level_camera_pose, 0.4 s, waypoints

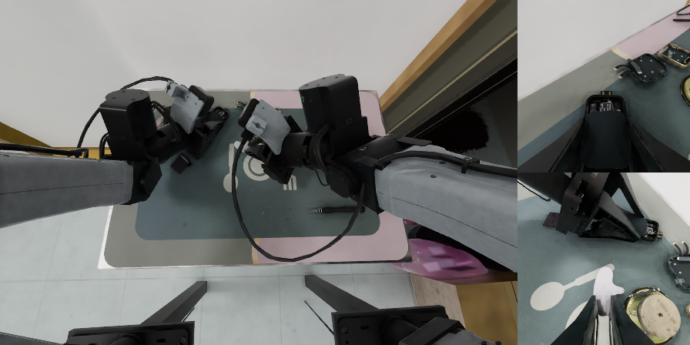R 2 402 173, -69 66 29, 39 0 92, 13. L -88 440 260, 56 48 67, 77 -1 -63, 37. Camera 453, 3 95 30, 100 -4 0
R500601293431566529539500592013 L478610315556548567577499437037

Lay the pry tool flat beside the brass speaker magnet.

R502603283430564532543502590007 L479610315556549567577499437032
